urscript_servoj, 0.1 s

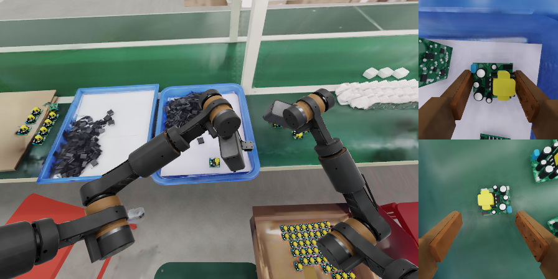R joints 152 -103 61 78 -2 -98 -131, 649 -247 36, 48 2 -88, -27 -95 -17, 48. L joints -140 -123 144 -67 -17 93 20, 509 -94 30, 3 -33 -94, -100 -9 0, 34. Base. Head 0 55. Camera 190 -2 596, 57 0 -82, 0 -100 0
servoj([2.6534, -1.7976, 1.0728, 1.3588, -0.0410, -1.7084, -2.2815]) # right
rq_move(86) # right
servoj([-2.4362, -2.1509, 2.5061, -1.1752, -0.2882, 1.6305, 0.3486]) # left
rq_move(135) # left
set_base([0.000, 0.000, 0.0000])
set_head([0.0004, 0.9606])

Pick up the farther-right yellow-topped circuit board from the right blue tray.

servoj([2.6726, -1.8093, 1.1530, 1.3777, 0.0230, -1.7405, -2.2607]) # right
servoj([-2.4296, -2.1462, 2.4698, -1.2337, -0.3037, 1.6345, 0.3292]) # left
rq_move(178) # left
set_head([0.0000, 0.9587])
